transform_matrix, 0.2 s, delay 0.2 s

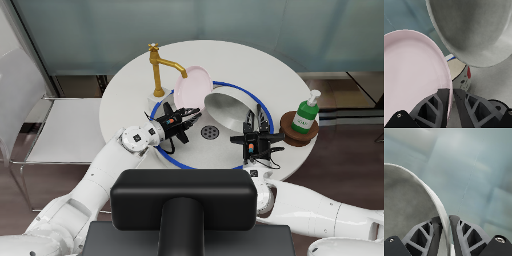R 519 -197 228, 95 -6 32, -18 -92 35, 5. L 614 -27 121, 62 -77 -15, -72 -49 -50, 3. Camera -54 -11 818, 65 0 -76, 1 -100 0
right matrix: -0.271 -0.176 0.946 0.519 0.384 -0.921 -0.061 -0.197 0.883 0.347 0.317 0.228; gripper: 0.005
left matrix: -0.310 -0.718 0.623 0.614 -0.414 -0.488 -0.768 -0.027 0.856 -0.496 -0.146 0.121; gripper: 0.003

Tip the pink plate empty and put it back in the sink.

right matrix: -0.272 -0.176 0.946 0.519 0.383 -0.922 -0.061 -0.196 0.883 0.346 0.318 0.228; gripper: 0.000
left matrix: -0.199 -0.795 0.574 0.598 -0.612 -0.356 -0.706 -0.015 0.765 -0.492 -0.416 0.101; gripper: 0.000
